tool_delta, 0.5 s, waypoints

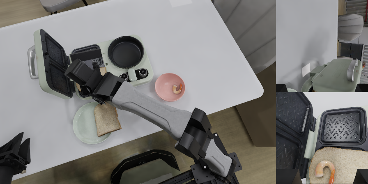R -201 620 238, -47 69 55, 87 28 40, 25. L -361 547 30, -29 47 83, -12 -88 45, 33. Camera 744, -1 95 32, 100 1 0

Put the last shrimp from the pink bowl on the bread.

R474671406439477531501 L500500500500500500499
